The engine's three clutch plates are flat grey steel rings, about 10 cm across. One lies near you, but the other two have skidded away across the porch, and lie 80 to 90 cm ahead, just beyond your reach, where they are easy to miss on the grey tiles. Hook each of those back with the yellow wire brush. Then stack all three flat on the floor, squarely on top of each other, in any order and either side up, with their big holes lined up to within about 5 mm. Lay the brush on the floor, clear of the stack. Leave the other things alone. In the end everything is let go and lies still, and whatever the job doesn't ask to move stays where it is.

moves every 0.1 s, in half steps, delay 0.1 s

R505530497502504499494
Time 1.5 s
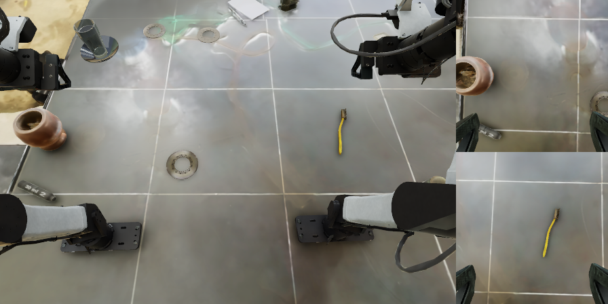C563 R579598351497588547600501505098 L402601343496589545600501506098

R510558494503506501494
R512574489503508501494
R514572485504512500488
R514574485507512500489
R516574484505514501500
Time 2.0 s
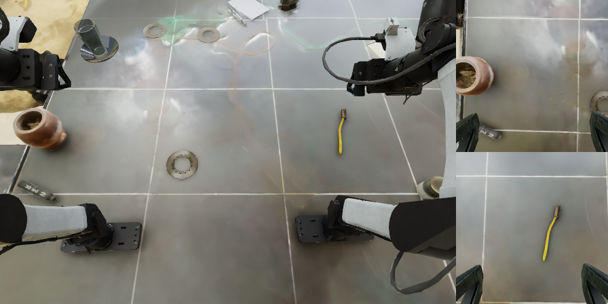C563 R580612350498587549600501502083 L402601343496589545600501506098

R517576486504514500491
R516576488504514500494
R517574486505514501500
R519574485505516501489
R518576487505516501494
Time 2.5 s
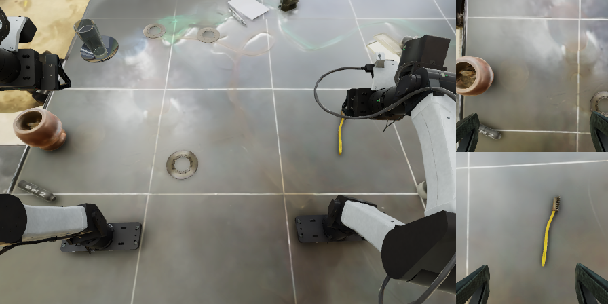C563 R583629348502585552600501496071 L402601343496589545600501506098

R516576488503514501495
R515578487503514501489
R518576487504514500494
R517570486504514500495
R512548489503512501500
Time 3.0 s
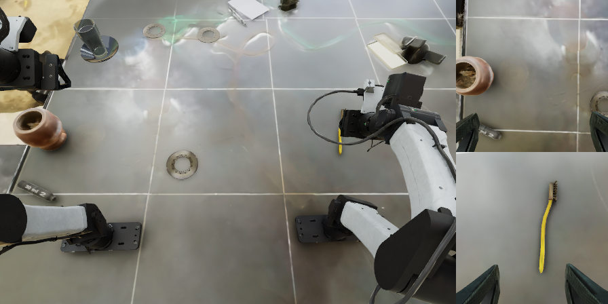C563 R586646347505584554599500490057 L402601343496589545600501506098

R511538491503512501494
R512532497504512500491
R512534493504510500493
R512532493503510501500
R510526494503508501500
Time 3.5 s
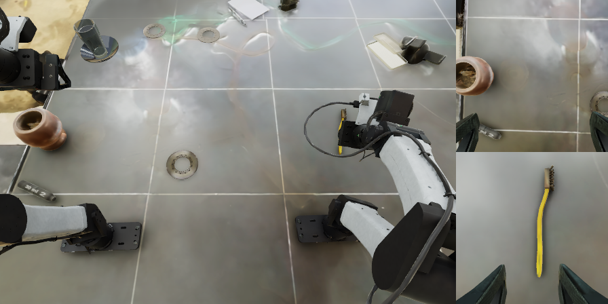C563 R588655346508583555599500486046 L402601343496589545600501506098

R507520496503508501500
R507518496501508502500
R507518496501508502500
R508518498501508502500
R507520496501508502500
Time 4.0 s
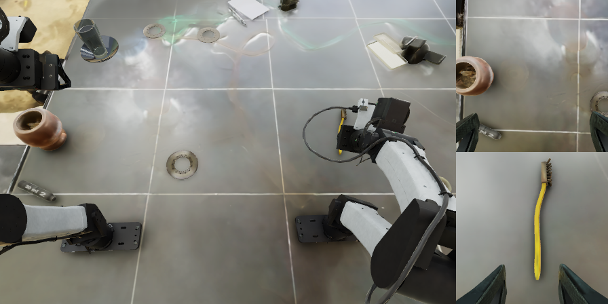C563 R588659345509582557599500484046 L402601343496589545600501506098

R507514496500506500500
R507508496
R505504497
R505504497
R505504497
R504504500
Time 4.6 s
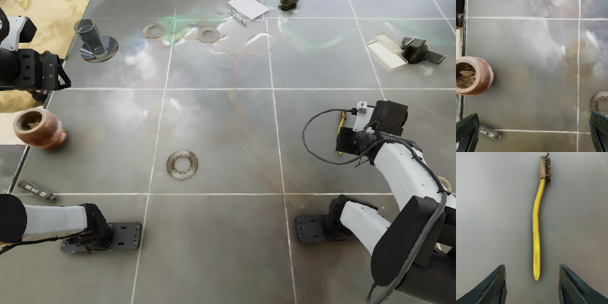C563 R589661345510582556599500483046 L402601343496589545600501506098

R504502500
hold
hold
hold
hold
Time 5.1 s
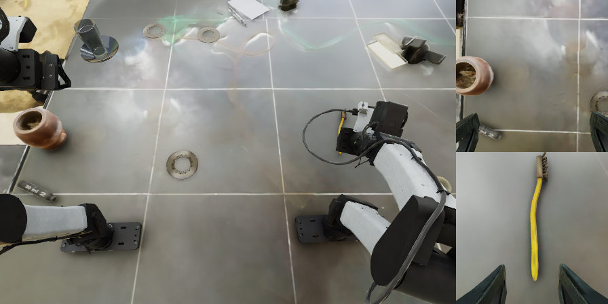C563 R589661345511582556598500481046 L402601343496589545600501506098

hold
R502524499
R503546498500502500500
R500560493
R499560491
R501546495
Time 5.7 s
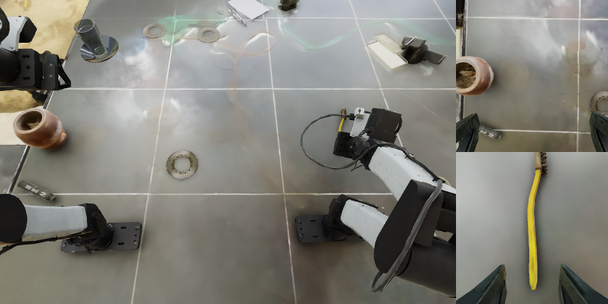C563 R590668345511581557598500480046 L402601343496589545600501506098

R499538494
R498530497
R498526497
R498518497
R496508498
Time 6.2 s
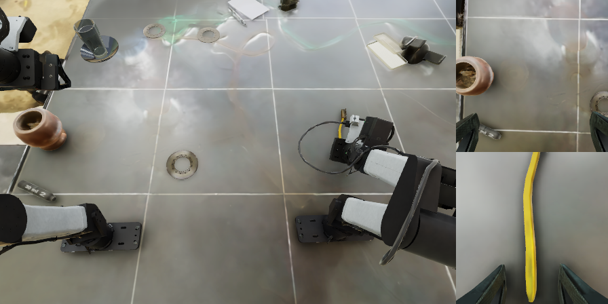C563 R590675344512582557598500479046 L402601343496589545600501506098

R496504498498500501494
R496504498498500501494
R496504498498500501487
R496504498498498501487
R496504498498498501487
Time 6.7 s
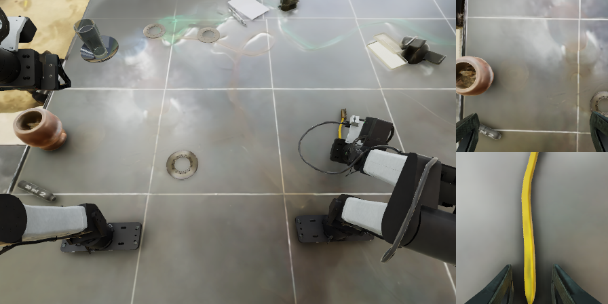C563 R590676345512581557598500479032 L402601343496589545600501506098

R496504498498498501487
R496504498498498501487
R498504497498498501489
R498504497498500501492
R498504497497500499494
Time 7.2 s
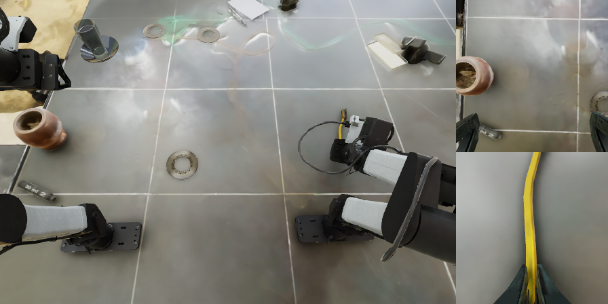C563 R590676345511581557598501479009 L402601343496589545600501506098

R500504496497500499495
R501504497497500499495
R501502497497500499495
R501502497497500499504
R496472500502500499500
R489442504
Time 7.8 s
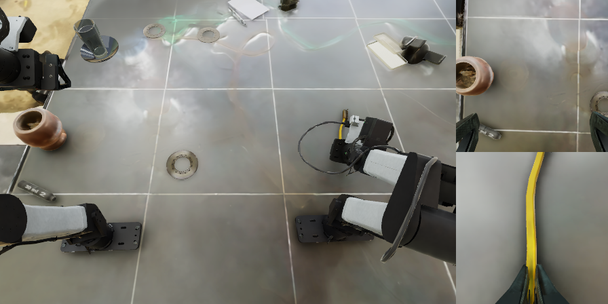C563 R590676344511582556598501479008 L402601343496589545600501506098

R479414516511500498500
R480390542522502499500
R467386563529504506500
R451394567530506515500
R451416559524506518500
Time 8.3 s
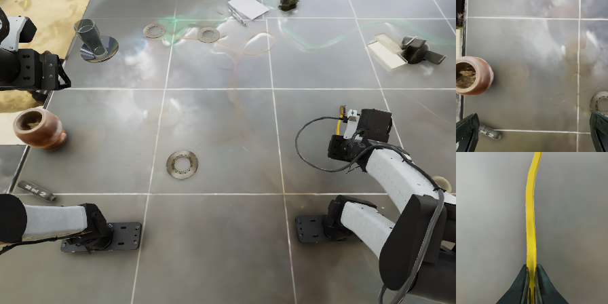C563 R583667343508584554598502481007 L402601343496589545600501506098

R442426556521510525500
R435428559521510529500
R423430563521510532500
R446440550518510527500
R444442551519510528500
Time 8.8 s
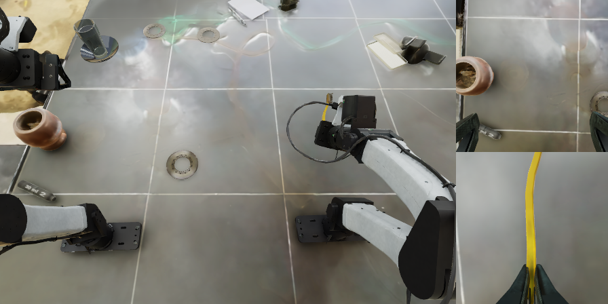C563 R571660349498582557597516480007 L402601343496589545600501506098

R434438557520508530500
R415434565521504536500
R437438555520506530500
R433440552519506533500
R421442555518504536500
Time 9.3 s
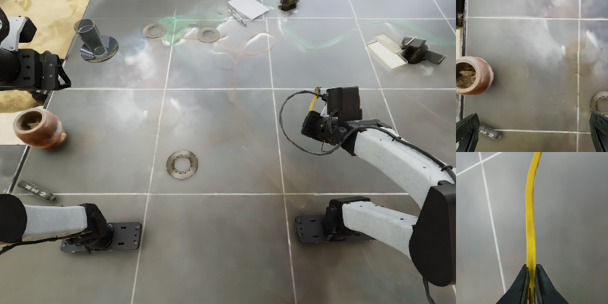C563 R560658354489580559593530477007 L402601343496589545600501506098

R406438561520502539500
R429442548516502532500
R428444546516502535500
R417444552518502538500
R401442557517500541500
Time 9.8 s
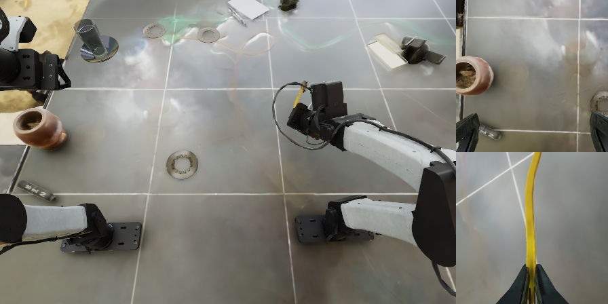C563 R548656361478575563587544477007 L402601343496589545600501506098

R426448543513500534500
R425448541513500534500
R414448547515500538500
R398448552515498542500
R425452541510500533500
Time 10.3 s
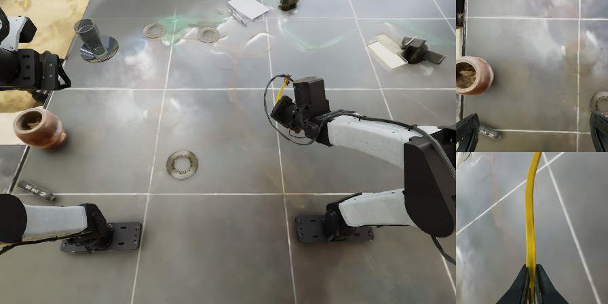C563 R534655367467568566578559478007 L402601343496589545600501506098

R424454540509500536500
R413450546513500539500
R397454550513498543500
R424456537510498533500
R423458535508498534500
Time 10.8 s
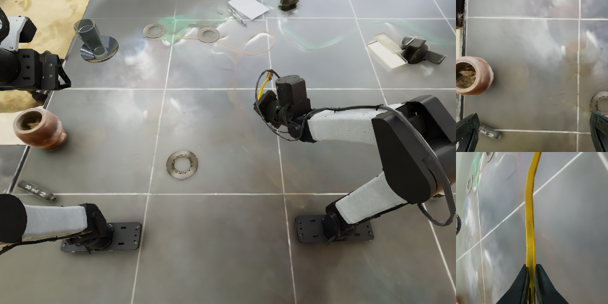C563 R521656373457559568566572479007 L402601343496589545600501506098

R414454543510498538500
R396458548512496541500
R422460533507498533500
R422462533507498533500
R415456540510498538500
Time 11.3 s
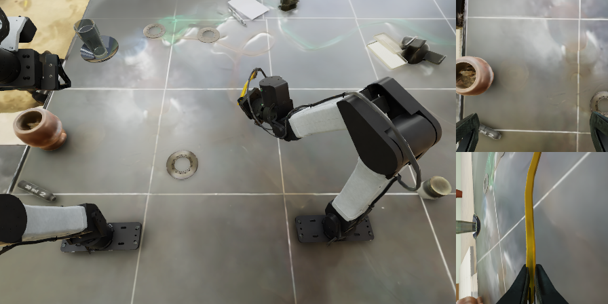C563 R509657378449551569554582479007 L402601343496589545600501506098

R398460547512498541500
R426464531507498533500
R425468530507498533500
R416464539510498538500
R401468545511498540500
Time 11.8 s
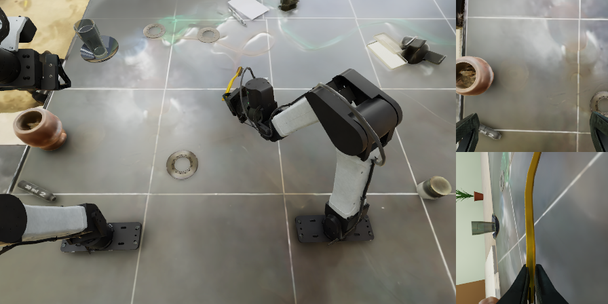C563 R496659384441539571538591482007 L402601343496589545600501506098

R427472530506500531500
R434472529507500528500
R436468533510502529500
R434470534510502529500
R442476527508500526500
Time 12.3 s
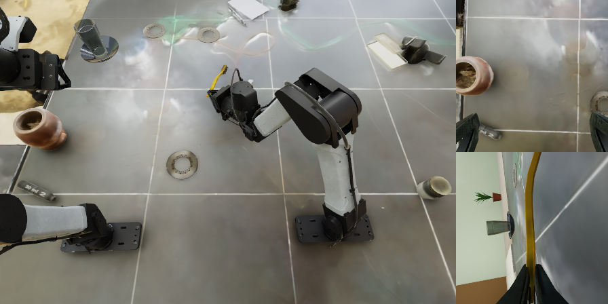C563 R483662389436529571524596483007 L402601343496589545600501506098

R456468521508500521500
R463466519510500517500
R466466517511500515500
R465470516510498513500
R469472514510498513500
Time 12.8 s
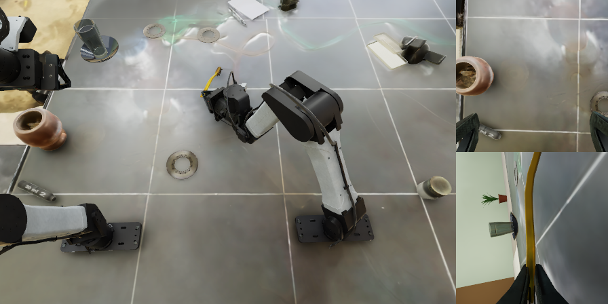C563 R479666391436526572519597482007 L402601343496589545600501506098

R469470514510498513500
R467470515510498513500
R467470515510498513500
R470466513510498513500
R474466508509498511500
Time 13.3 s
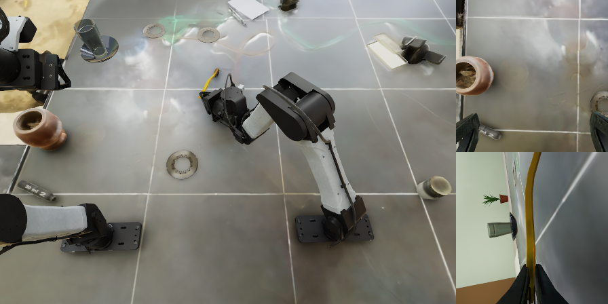C563 R476668393435524573517597483007 L402601343496589545600501506098

R476466507508498509500
R478466506508498509500
R479464508509498511500
R478464506508498509500
R481468507507498508500
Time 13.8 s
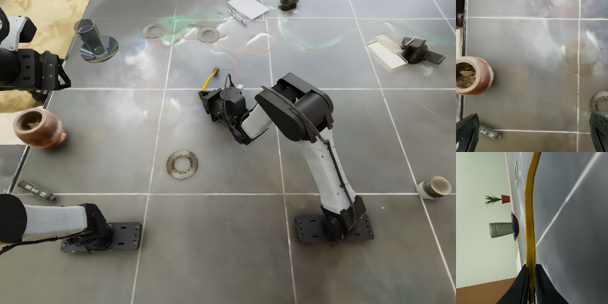C563 R476667393435522573515597484007 L402601343496589545600501506098

R489476504506498506500
R495484503
R498492501
R498496501
R498496501
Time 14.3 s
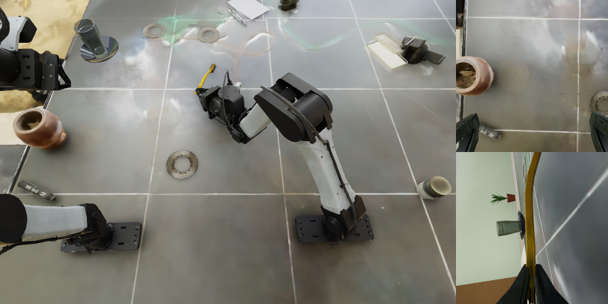C563 R474664394434519573513598486007 L402601343496589545600501506098

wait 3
R500508500498500501500
R500516500497500502500
R500526500495500503500
R502534499495500503500
R502530499
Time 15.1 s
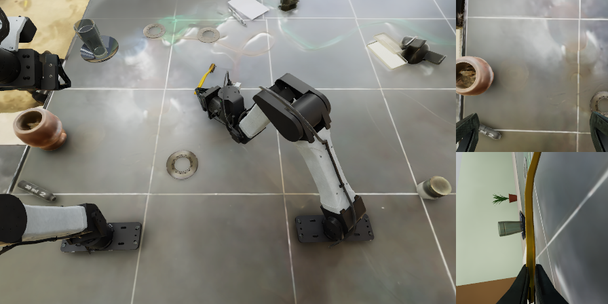C563 R473665394434517573511598486007 L402601343496589545600501506098

R502518499
R502508499498500501516
R501504502498500501516
R502506499497500499509
R502508499
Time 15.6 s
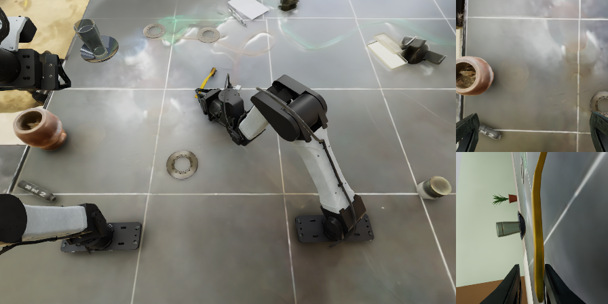C563 R473667394434517573510598485022 L402601343496589545600501506098

R502508499
R502508499
R498506480
R494504462
R497502442498498497500
R503496438499500494500
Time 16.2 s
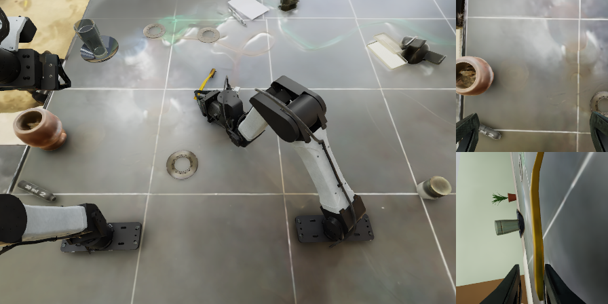C563 R472668391433518572510598485022 L402601343496589545600501506098

R510486453
R516482463499502494500
R520478470500502493500
R521474472500502493500
R518472476503502494500
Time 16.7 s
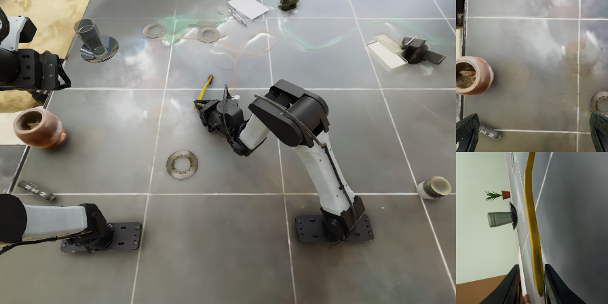C563 R473670383433523571514597482022 L402601343496589545600501506098

R515468478504502495500
R514468480506502494500
R514468480506502494500
R514468480506502494500
R511470487504502495500
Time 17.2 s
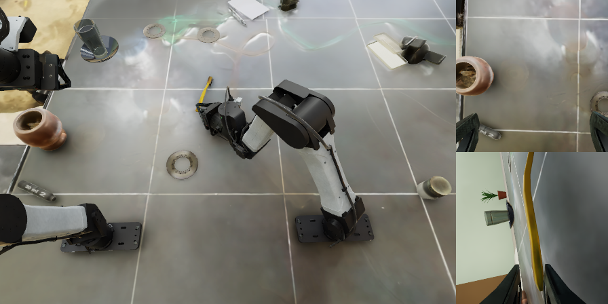C563 R475669379434526570517597481022 L402601343496589545600501506098

R508472491505502497500
R508472493506502499500
R508474493506500499500
R508474493506500499500
R508472493506500499500
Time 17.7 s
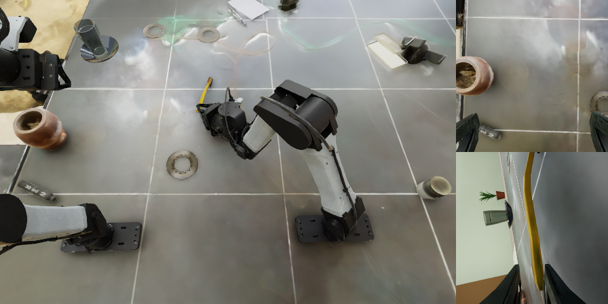C563 R476669378434527570518596480022 L402601343496589545600501506098

R503474498506500499500
R502484499
hold
R502504496
R502504499
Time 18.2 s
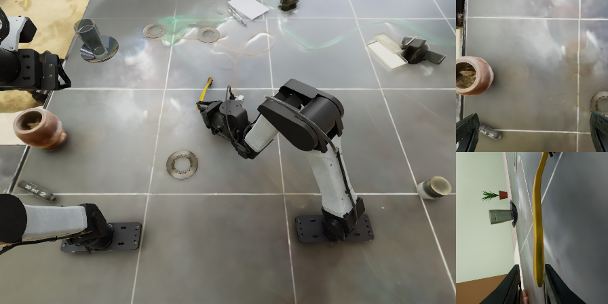C563 R476665378434525571518597483022 L402601343496589545600501506098

hold
hold
hold
R505508501498500485500
R510518501495498468500
R513512502499496462506
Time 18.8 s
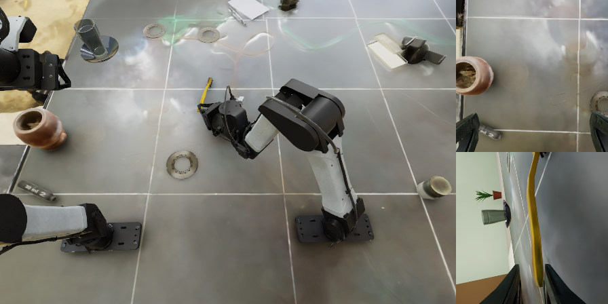C563 R477668377436532570525594479022 L402601343496589545600501506098

R512496509503494461506
R511488515507494459506
R508482521508494461500
R507478524508494458500
R506482522506496458500
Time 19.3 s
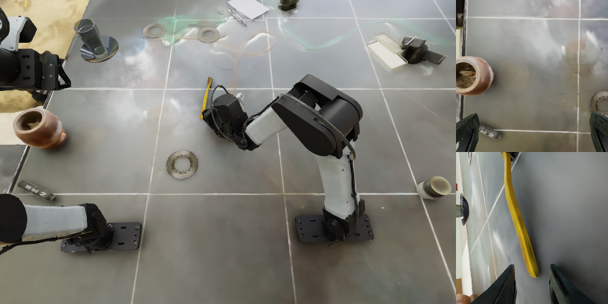C563 R482673375448556564555580475030 L402601343496589545600501506098

R503482521506496458506
R499482519506496458506
R498484520506496458505
R498484520505496456500
R494480522507498457500
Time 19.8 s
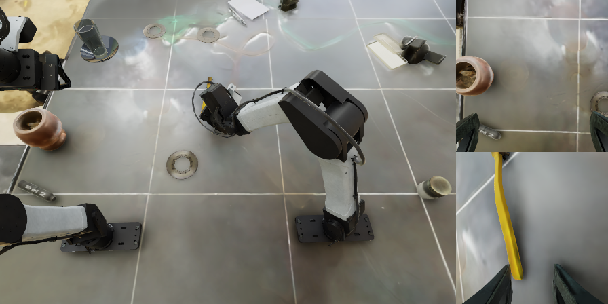C563 R485673375467574559580556476038 L402601343496589545600501506098

R492482523507498457500
R493486516512498456505
R498492508516496456505
R499490498523492456500
R499484494531490457500
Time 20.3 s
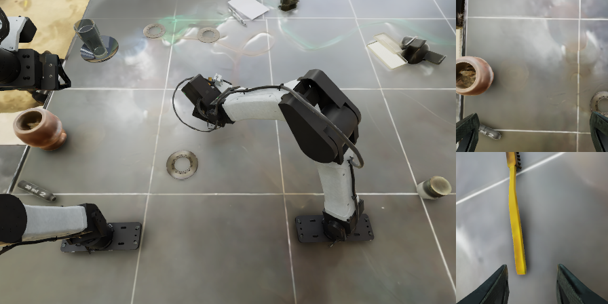C563 R484666374485578561593532482043 L402601343496589545600501506098

R499480491537490460500
R505480488540492461500
R511488487540494465500
R516490488538498469500
R516488491533500474500
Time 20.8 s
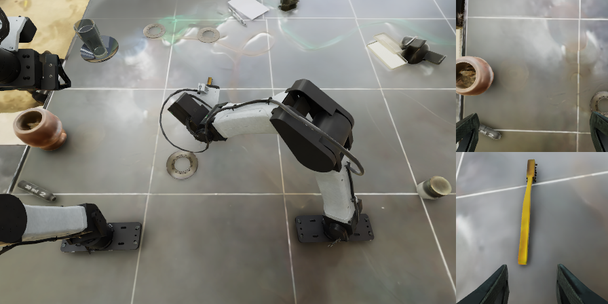C563 R482664369494564576599513496043 L402601343496589545600501506098

R515488498524502482500
R512490497523502487500
R510490497524500489500
R507492489525500488500
R507492489525500488500
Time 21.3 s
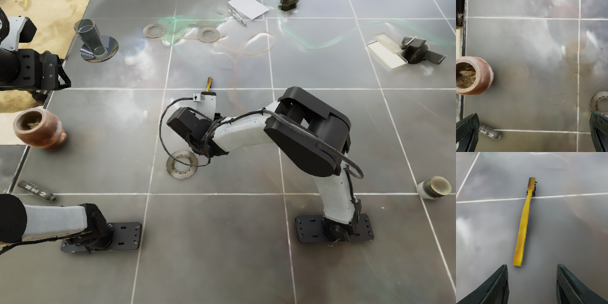C563 R482662367497550587600504501043 L402601343496589545600501506098

R509494495517502490500
R512500500508504491500
R509502504504504495500
R506502503
R506504503
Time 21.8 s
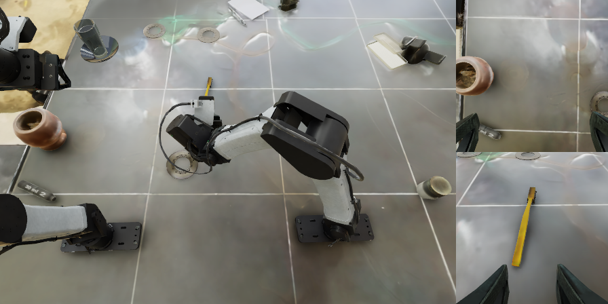C563 R482661366498544590600500502043 L402601343496589545600501506098

R505504501
R504504502
R501504502
R501504502
R501506502
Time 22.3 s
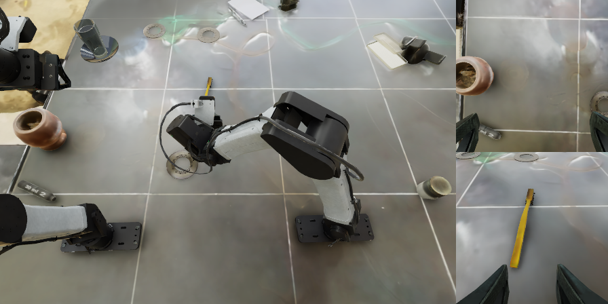C563 R483661366499543590600499501043 L402601343496589545600501506098

R501506502
R500506500
R502506499
R493522516499506498500
R483536531499514498500
R475546545500518500500
